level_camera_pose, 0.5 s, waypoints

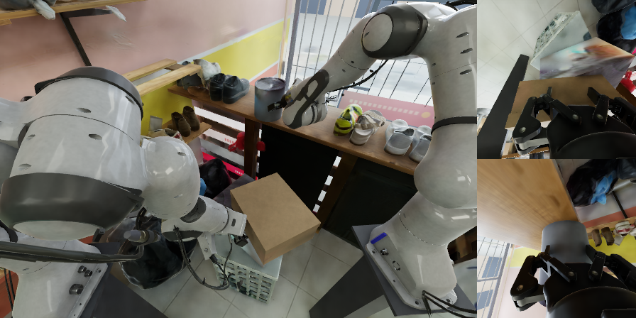R 187 550 972, -32 67 67, -91 0 -42, 89. L -10 737 391, 35 88 32, -45 -14 88, 88. Camera 624, -2 69 73, 100 2 0
R547638493468567567409500458089 L498684348535588532455486588088

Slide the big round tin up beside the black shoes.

R536639515454561565418500442088 L497684348534589531455487588089
